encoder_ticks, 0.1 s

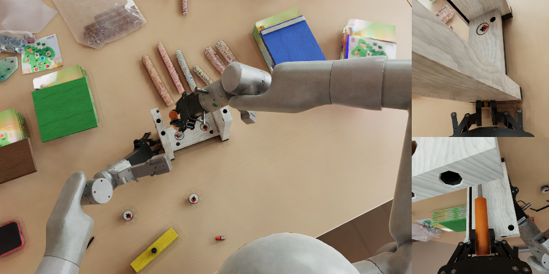R joints 101 28 -119 -91 -93 -28 -15, 463 28 190, 18 56 -81, -95 30 0, 20. L joints -24 43 52 -84 3 -4 -31, 455 99 35, 41 -67 -62, -87 -8 -49, 13. Camera 130 64 1126, 27 -9 -96, -32 -95 0
3195,2368,688,1010,991,1727,1882,20,1774,2539,2637,1093,2077,2006,1695,13

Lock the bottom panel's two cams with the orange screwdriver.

3178,2392,719,949,1092,1699,2044,0,1774,2539,2637,1093,2077,2006,1695,0
